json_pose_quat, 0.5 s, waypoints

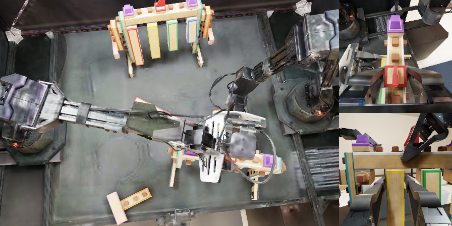R -156 -165 203, -93 26 27, 27 96 -1, 31. L -183 -138 249, -19 -68 -71, -96 26 0, 31. Camera -273 25 910, 32 -2 -95, -11 -99 -1
{"right": {"position": [-0.156, -0.165, 0.203], "rotation": [0.789, -0.085, -0.599, -0.105], "gripper": 0.031}, "left": {"position": [-0.183, -0.138, 0.249], "rotation": [0.305, 0.560, -0.734, 0.232], "gripper": 0.031}}

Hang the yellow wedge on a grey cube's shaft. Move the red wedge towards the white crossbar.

{"right": {"position": [-0.155, -0.166, 0.204], "rotation": [0.789, -0.086, -0.599, -0.107], "gripper": 0.049}, "left": {"position": [-0.180, -0.135, 0.232], "rotation": [0.289, 0.564, -0.740, 0.224], "gripper": 0.000}}
